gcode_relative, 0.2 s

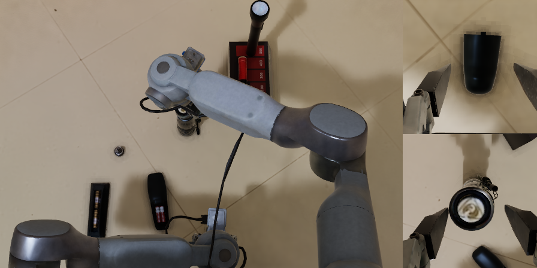R 534 -35 170, 9 -8 -99, -64 -77 0, 63. L 208 -69 41, 17 -3 -99, -16 -99 0, 66. Camera 97 -21 1460, 27 -3 -96, -12 -99 0

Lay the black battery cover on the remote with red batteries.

T1 G91 G1 X0.2 Y-6.5 Z24.6 A0.0 B0.0 C0.0 S64.2
T2 G91 G1 X-3.6 Y0.0 Z-7.3 A-0.1 B0.1 C-2.0 S66.1
